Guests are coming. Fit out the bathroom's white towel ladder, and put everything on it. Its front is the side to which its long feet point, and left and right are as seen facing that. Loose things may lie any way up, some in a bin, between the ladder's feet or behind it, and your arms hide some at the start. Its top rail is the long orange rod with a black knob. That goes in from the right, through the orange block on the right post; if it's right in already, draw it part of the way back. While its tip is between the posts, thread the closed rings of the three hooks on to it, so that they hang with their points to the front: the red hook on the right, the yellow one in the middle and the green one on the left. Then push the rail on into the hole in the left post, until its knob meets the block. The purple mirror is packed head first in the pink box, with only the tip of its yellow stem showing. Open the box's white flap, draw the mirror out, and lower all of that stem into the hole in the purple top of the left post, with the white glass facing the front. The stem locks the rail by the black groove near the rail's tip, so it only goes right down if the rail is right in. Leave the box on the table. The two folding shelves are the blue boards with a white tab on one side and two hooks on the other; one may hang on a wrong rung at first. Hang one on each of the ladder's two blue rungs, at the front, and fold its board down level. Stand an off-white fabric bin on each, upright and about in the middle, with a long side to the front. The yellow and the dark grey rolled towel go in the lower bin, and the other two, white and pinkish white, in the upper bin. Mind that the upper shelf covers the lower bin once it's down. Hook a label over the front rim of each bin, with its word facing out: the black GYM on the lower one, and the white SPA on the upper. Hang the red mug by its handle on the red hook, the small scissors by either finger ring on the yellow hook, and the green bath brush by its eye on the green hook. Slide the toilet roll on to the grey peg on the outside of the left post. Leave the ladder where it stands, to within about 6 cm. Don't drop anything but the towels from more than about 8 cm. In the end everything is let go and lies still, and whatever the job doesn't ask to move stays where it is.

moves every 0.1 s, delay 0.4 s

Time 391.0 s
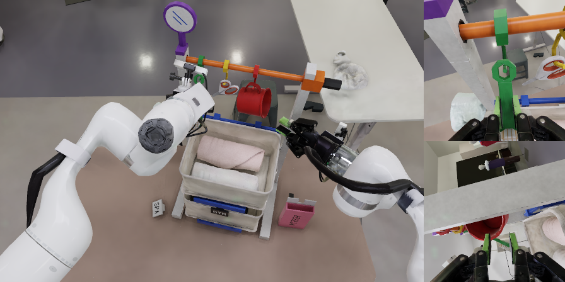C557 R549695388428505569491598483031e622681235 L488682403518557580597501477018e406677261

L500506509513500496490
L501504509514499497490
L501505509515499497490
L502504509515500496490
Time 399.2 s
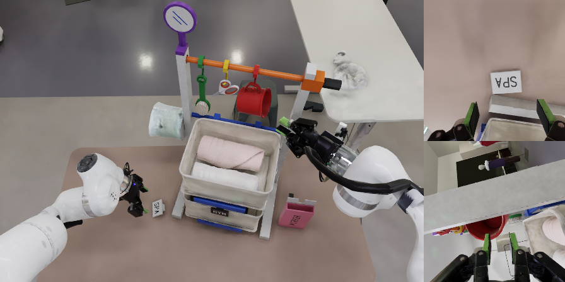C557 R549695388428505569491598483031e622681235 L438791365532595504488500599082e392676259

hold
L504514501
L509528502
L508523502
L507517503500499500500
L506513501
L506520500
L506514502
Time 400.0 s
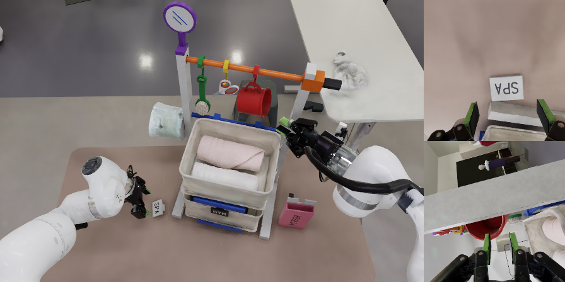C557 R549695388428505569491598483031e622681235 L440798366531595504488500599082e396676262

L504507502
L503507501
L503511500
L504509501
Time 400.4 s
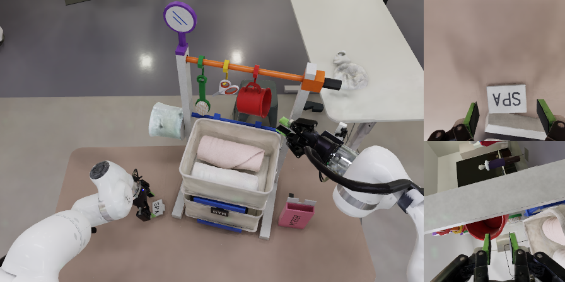C557 R549695388428505569491598483031e622681235 L442804366531595504487500599082e402678266

L502504500
L502503500
L502506500
L503508500
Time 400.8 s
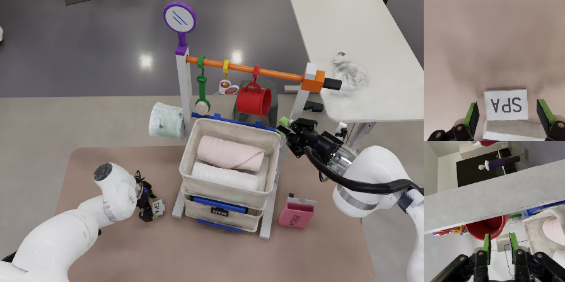C557 R549695388428505569491598483031e622681235 L443808366531595504487500599082e406679268

L502507501
L501502501
hold
L500499500500500499460
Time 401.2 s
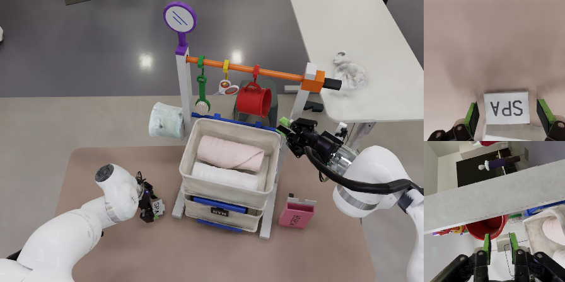C557 R549695388428505569491598483031e622681235 L444810366531595504487500599082e407679269

L500500499500500499460
L500500499500500500460
L501500499500500500460
L500500499500500500460
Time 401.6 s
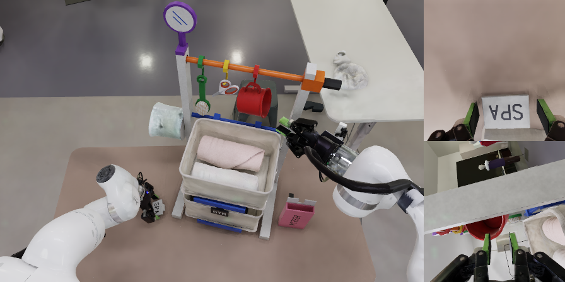C557 R549695388428505569491598483031e622681235 L445811367531595504487500599081e409680270

L500500500500500500460
L500500500500500500460
hold
hold
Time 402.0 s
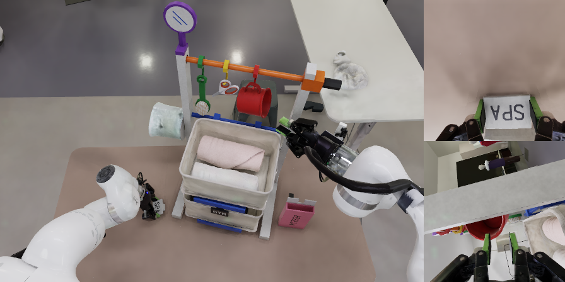C557 R549695388428505569491598483031e622681235 L445811367531595504487500599062e409680270

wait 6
R487498493503496494511 L500485500
R473496487506492488511 L500470500
R469493484507490487509 L501460498501500499490
R474493486506491488500 L501464497501499498490
R484497491504494492500 L502480497
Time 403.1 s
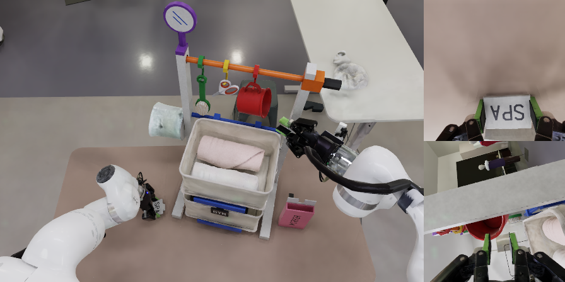C557 R548695388427505569493599485032e622680235 L445810367531595504487500599062e407679269

R485498492503495493500 L504479496502498498490
R484497491504494492500 L506472496504497497490
R480495489505493491500 L508463495506496495490
R481496490505494491500 L505465494506496496490
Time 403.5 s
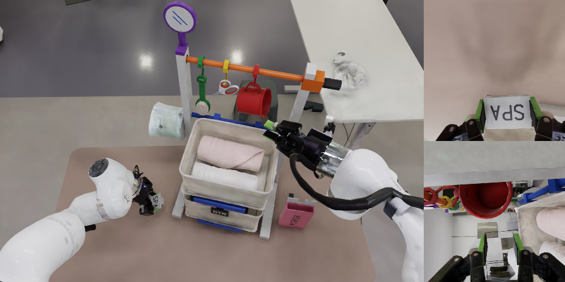C557 R537692382421512560511599495042e621680234 L445796367534594506487498599062e397676262

R481497489504494491500 L506469494506496496490
R481496489504494491500 L507468493505496496490
R482496489505494491500 L505467493505496496490
R482498489505493491500 L504467494505496497490
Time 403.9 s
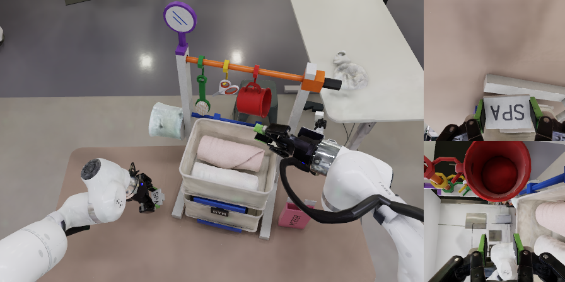C557 R529691377417517554523597504042e619680234 L448783366538591514482493598062e388675254

R481498488505493491500 L506468493506495497490
R481497488505494491500 L505469492506495497490
R481497488505494491500 L505468491506495497490
R482497488504494491500 L504468491505496497490
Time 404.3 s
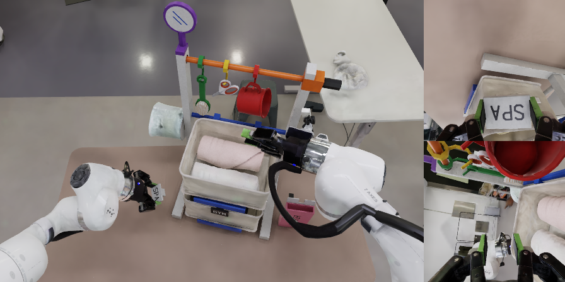C557 R521689372415524548535593514042e617679234 L451768364543587524475486596062e379676245

R483497489504494491500 L504468492506496497490
R482498488505494490500 L505469491506495497490
R481498487505494491500 L505468490506495496490
R481498487505494491500 L504468490506495497490
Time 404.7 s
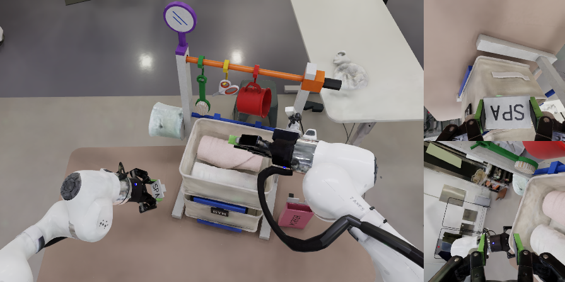C557 R512688367415531542544586526042e615679235 L454754361545582535468478592062e374678234

R482498487505494491500 L503468491506495497490e501507474
R482498488505494491500 L504469490506495497490
R482499487505495491500 L505469489506495496490
R482499487506495490500 L504469489506495496490
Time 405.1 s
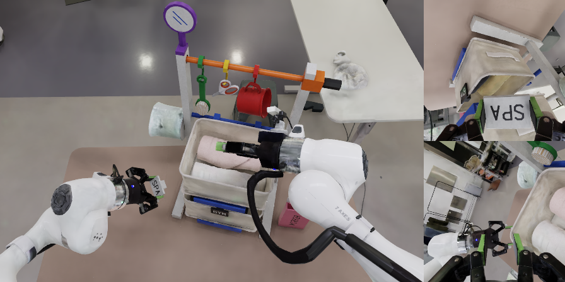C557 R504686361416539537552577538042e613678235 L456739357547576545461472588062e371680224

R482499486506494490500 L504469489507494497490
R483498487505494491500 L504468489507494497490
R483499487505495491500 L504469488507495496490
R482499486506495491500 L503469488506495496490
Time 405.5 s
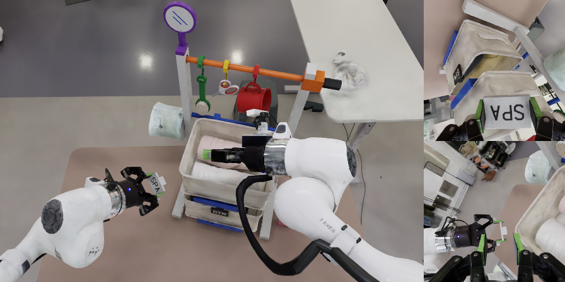C557 R497685356417545533556568548042e611678236 L458727354547569554454466582062e371683216

R482499486506494491500 L503469488506494496490
R484500488505495492500 L503471489506494497490
R487500490504496493500 L503475490506496497490
R490500491503497494500 L502481493504497498490
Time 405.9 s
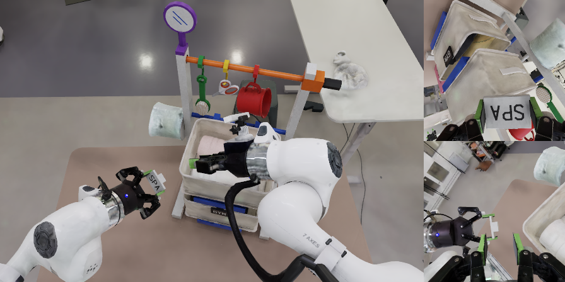C557 R487684349421554530560553560042e607677237 L460711348546559566445460574062e373688205

R492500493503497494500 L501491497e510504491
R492500494503498495500 Le510502494
R492500494503498496500
R494501495502498496500
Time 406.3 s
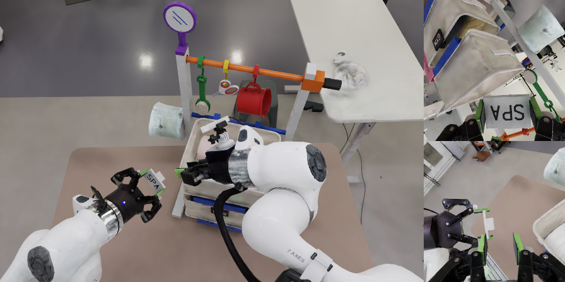C557 R481684343425559529559542569042e605677239 L462699344544551574439456566062e375692198

R496501496502498496500
R496501497502499497500
R496501497502499497500
R496501497501499497500
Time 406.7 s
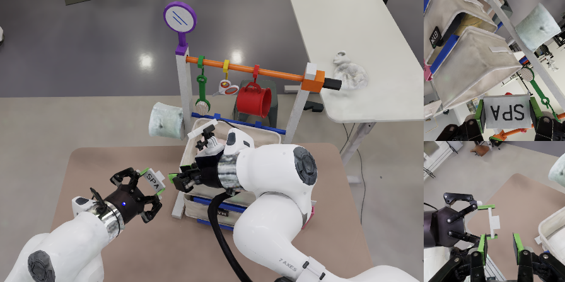C557 R477683340427562529559536573042e603677239 L462698343542550575438456564062e378692196

R497500498
hold
R502501500
R502502501
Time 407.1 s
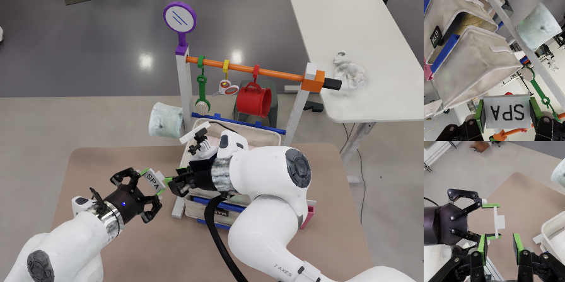C557 R474683338429564528558530576042e602677240 L462698343543550575438456565062e378692196

R502502501
R502502500
R502502500
hold
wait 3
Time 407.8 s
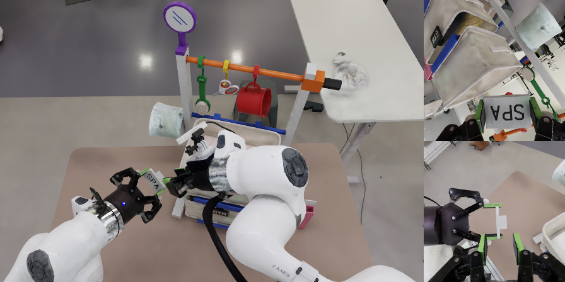C557 R474683338429565528558530576042e601677241 L462698343543550575438456565062e378692196

hold
R491509505502500499500
R483516509
R484514509502501500500
R489509508
R491506505
R489508505
R490508507
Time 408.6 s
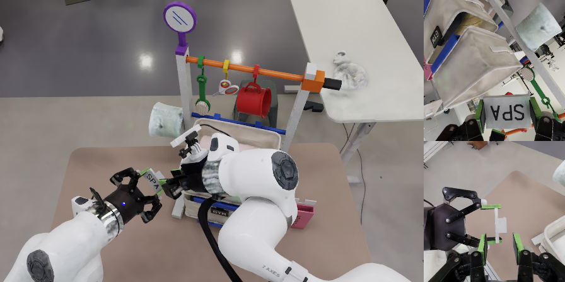C557 R470688340431566530559528576042e600677242 L462698343543550575438456565062e378692196

R493504504
R493504503501501500500
R495502503
R495503502
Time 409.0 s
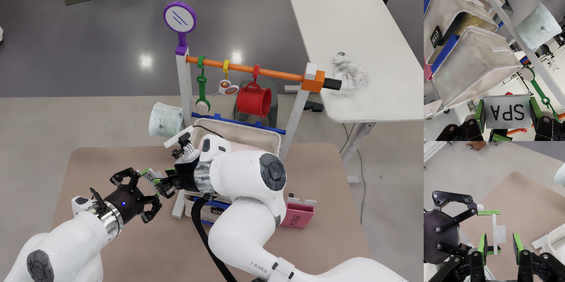C557 R467691342431565530559527576042e597677245 L462698343543550575438456565062e378692196

R496503503
R493505504
R493505504
R496502502
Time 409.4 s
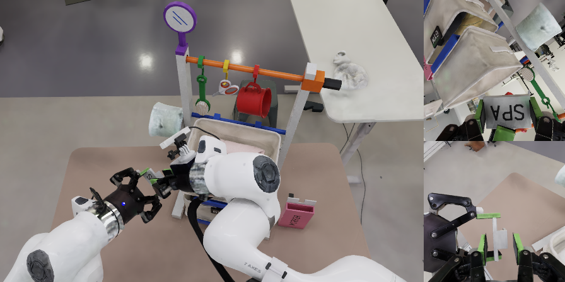C557 R465693342431565531560527576042e596677246 L462698343543550575438456565062e378692196

R498499501
R499498501500500500460
R499499501500500500460
R499500500500500500461
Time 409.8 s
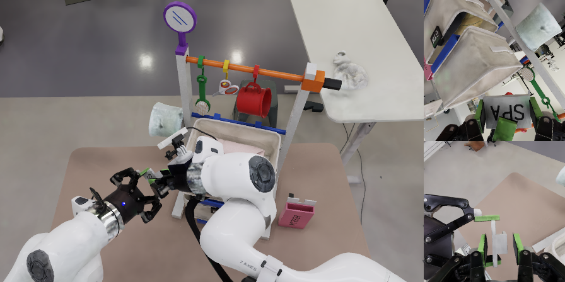C557 R463695343431565531560527576042e595677247 L462698343543550575438456565062e378692196

R499500501500500500471
R499500501500500500478
R499500501500500500478
R500500501500500500479
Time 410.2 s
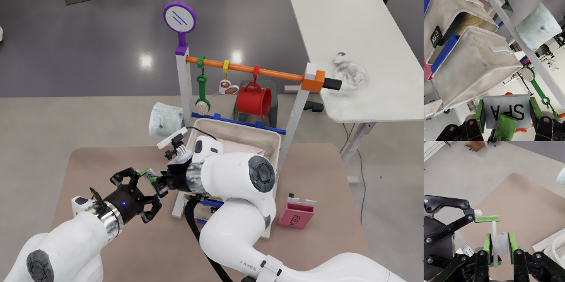C557 R463695343431565532560527576025e595677247 L462698343543550575438456565062e378692196

hold
hold
hold
hold
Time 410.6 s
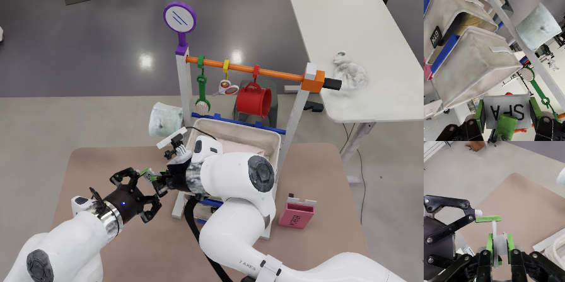C557 R462695343431565531560527576021e595677247 L462698343543550575438456565062e378692196

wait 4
L501500499500500500521
L501500499500500500521
L501500499500500500521
L498501501500500499515
R499499497 L497501501500500500506
R500500498
hold
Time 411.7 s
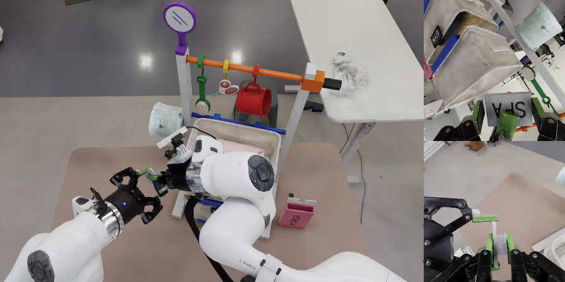C557 R463695344431565532560527575021e594677248 L462697343543550575438456565073e378692196

hold
hold
hold
hold
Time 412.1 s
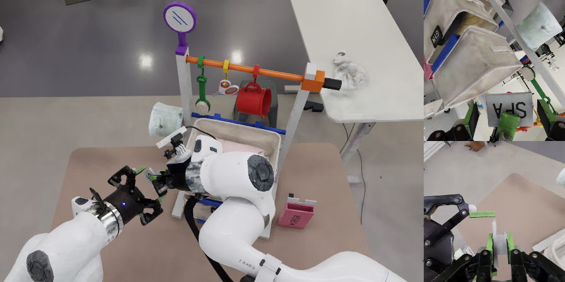C557 R462695344431565532560527576021e594677248 L462698343543550575438456565083e377692196

hold
L493493489
L487485478
L482480470
L489489482
L483494493
L474494497e497511490
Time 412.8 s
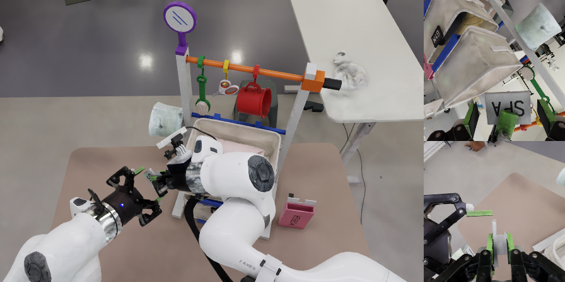C557 R462695344431565531560527576021e595677247 L460696341543550575438456565083e377694194

L471492493e495515488
L473499498
L472505509
L466506513
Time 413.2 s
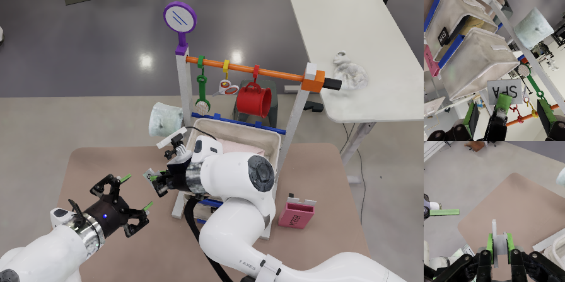C557 R462695344431565531560527576021e595677247 L453691334543550575438456565083e373701188

L479501506
R510498499500498498490 L480503503
R519496497500496495490 L473505506
R525493496500495494490 L463507509
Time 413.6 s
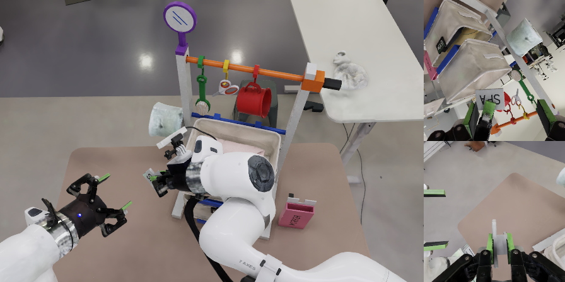C557 R462695344431565531560527576021e595677247 L440691335543550575438457565083e371705185

R515495497500497496490 L479504504
R517505502500495493490 L495501501
R525512505501491488490 L502499499
R534510508500489486490
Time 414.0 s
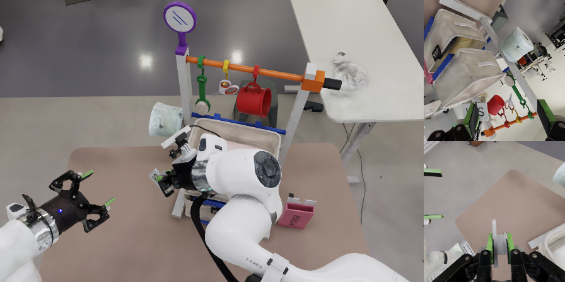C557 R466694343432567530559524577021e596677246 L431692337543550575437457565083e369707184

R532508506500489486490
R531511505500489486490
R532511506500489487490
R531509505500489488490
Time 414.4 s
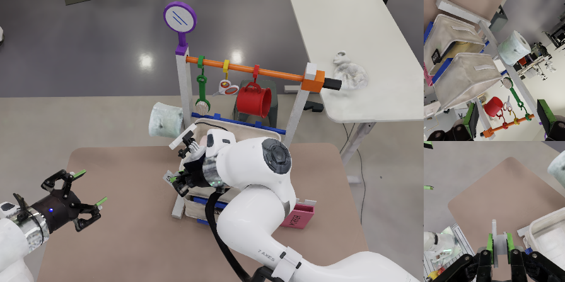C557 R477696344440576524552515584021e598677246 L425693338543550575438456565083e367708184

R526507505500491490490
R519506503500493492490
R510503503500497495490
R509502503499497496490
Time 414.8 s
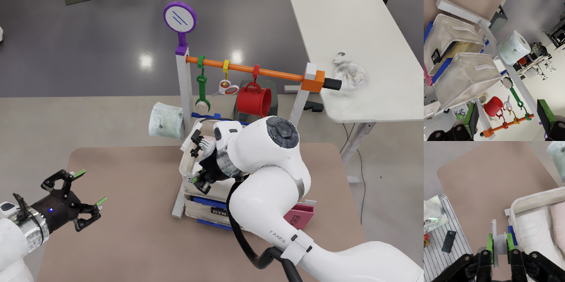C557 R489700345451585516541507591021e598677248 L425693338543550575438456565083e367708184

R510503502499496496490
R512503503500497496490
R510502503500498496490
R508502501500498496490
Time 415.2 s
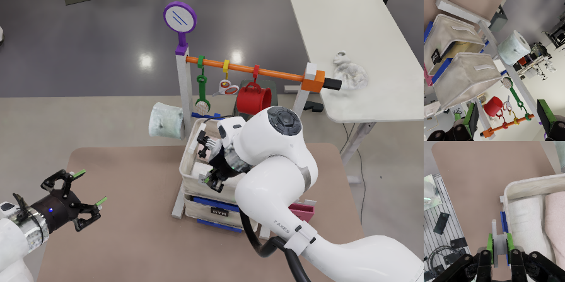C557 R498703347459591511532502595021e597677250 L425693338543550575438456565083e367708184

R508501502500497497490
R507502502500497497490
R508502502499498497490
R505501502
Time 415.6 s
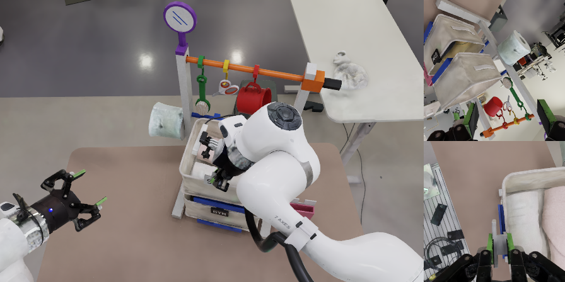C557 R502704347463593509527501596021e597677251 L425693338543550575438456565083e367708184

R502500502
hold
hold
hold
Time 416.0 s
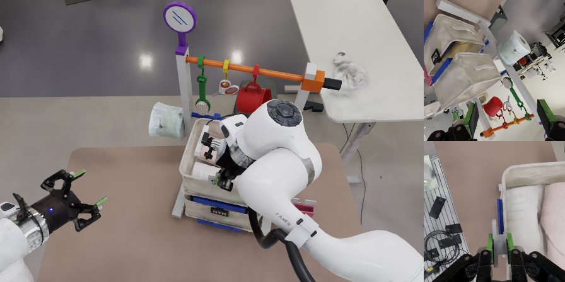C557 R505705347466594508524501597021e597677251 L425693338543550575438456565083e367708184

R501503502
R501506503
R501507503
R501507503
R501507502
R501507502501500500490
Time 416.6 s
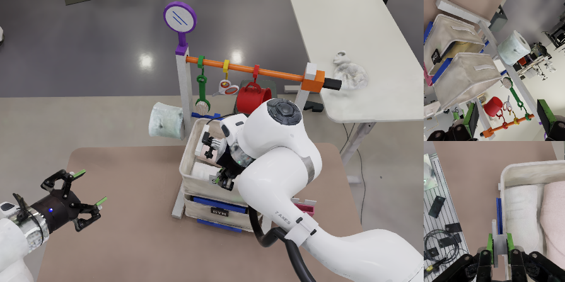C557 R505705348467594507524501597021e597677252 L425693338543550575438456565083e367708184

R502507502
R502507502
R502507503
R501507503
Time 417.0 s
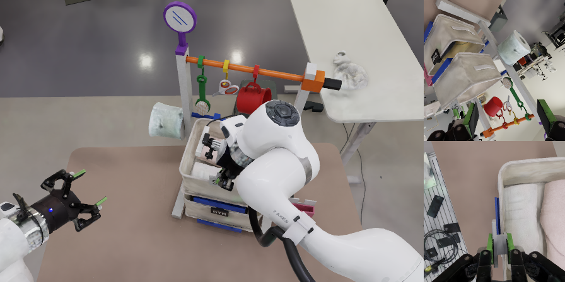C557 R505708349467594507524501597021e597677252 L425693338543550575438456565083e367708184

R501507503
R501507502
R502507502
R502507501
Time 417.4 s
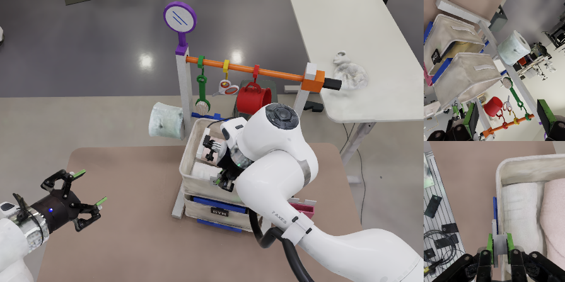C557 R506711350467594508524500597021e597677251 L425693338543550575438456565083e367708184

R501507500
R500507500
R500507500
R500500500
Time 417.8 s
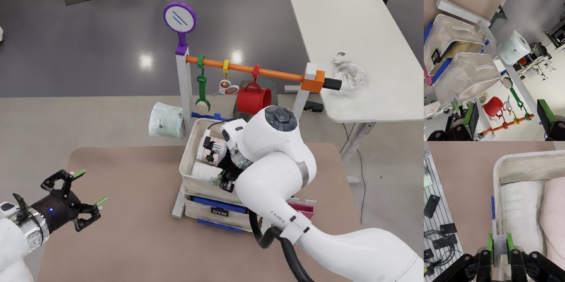C557 R506714351467594508524500597021e597677251 L425693338543550575438456565083e367708184

R500500500
hold
R500502500
hold
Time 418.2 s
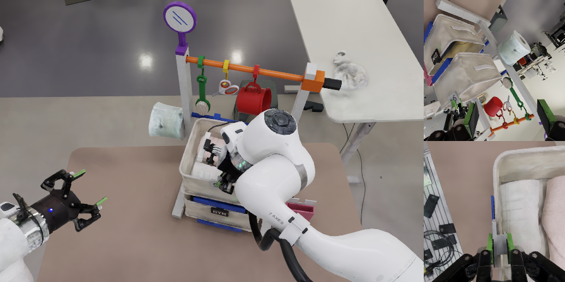C557 R506716351467594508524500597021e597677251 L425693338543550575438456565083e367708184

hold
hold
R500503500
R500506499
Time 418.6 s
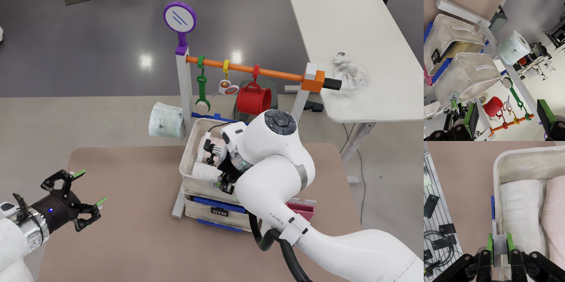C557 R506717351467594508524500597021e598677251 L425693338543550575438456565083e367708184

R500506499
R500506499
R501506499
R500506499
R500502499
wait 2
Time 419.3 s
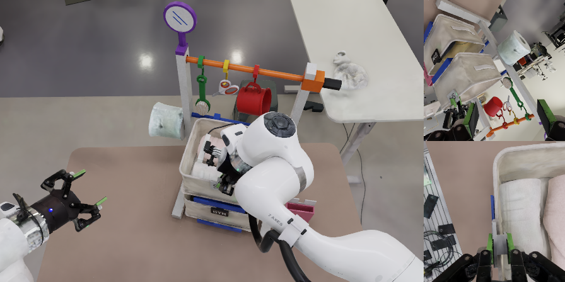C557 R506719351467594508524500597021e598677250 L425693338543550575438456565083e367708184

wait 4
R500501500500499500517
R500500500500499500517
R500500500500500500517
R500500500500500500510
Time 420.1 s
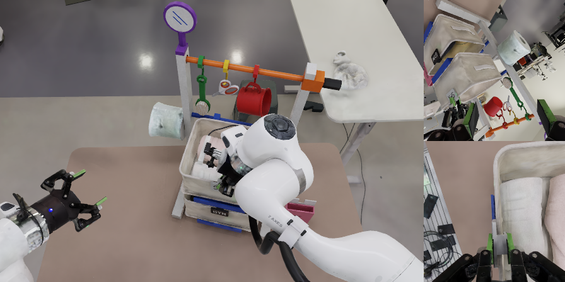C557 R506720350467594508524500597021e598677250 L425693338543550575438456565083e367708184

hold
hold
hold
hold
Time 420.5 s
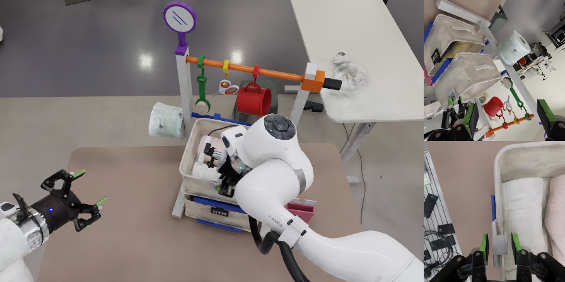C557 R506720350467594508523500597037e598677250 L425693338543550575438456565083e367708184

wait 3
R505486499
R510472498
R514463496
R514466496
R512469498
R512468498
R507481499
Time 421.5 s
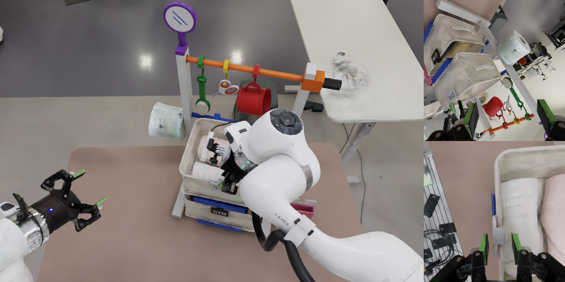C557 R508712350466594508523500597038e599677249 L425693338543550575438456565083e367708184

R502495500
R498504501
R499501501
hold
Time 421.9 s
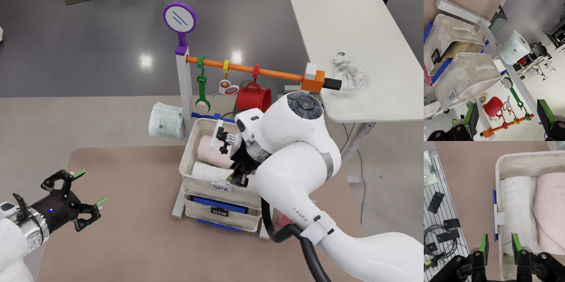C557 R513699348466594508523500597038e599677250 L425693338543550575438456565083e367708184

hold
hold
hold
hold
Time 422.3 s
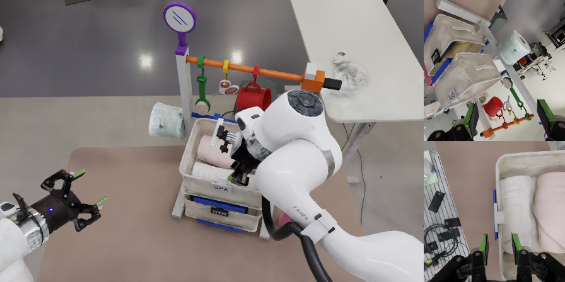C557 R513699348467594508523500597038e599677250 L425693338543550575438456565083e367708184

hold
hold
hold
hold
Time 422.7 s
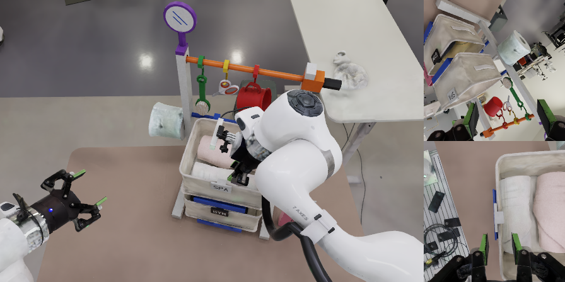C557 R513699348467594508523500597038e599677250 L425693338543550575438456565083e367708184

hold
hold
hold
hold
